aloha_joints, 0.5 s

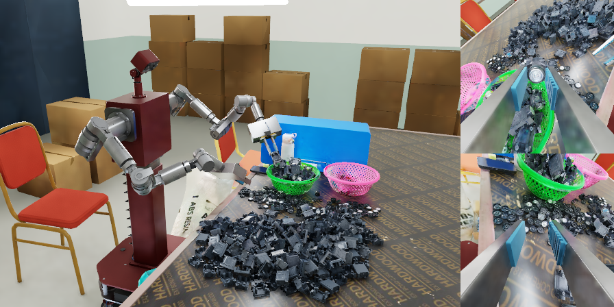R joints -37 75 42 -79 61 56 -34, 525 -20 118, 42 67 -61, 91 -35 24, 30. L joints -141 -88 119 -88 -37 79 24, 610 141 218, 53 -57 -63, -83 -51 -23, 23. Camera 1034 -1616 863, -32 88 -34, 94 34 0
[-2.455, -1.540, 2.078, -1.530, -0.649, 1.384, 0.418, 0.31, -0.644, 1.306, 0.725, -1.377, 1.066, 0.985, -0.599, 0.41]

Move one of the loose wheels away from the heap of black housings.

[-2.494, -1.651, 2.118, -1.436, -0.179, 1.485, -0.201, 0.00, -0.678, 1.685, 0.663, -1.284, 0.293, 1.196, 0.414, 0.40]
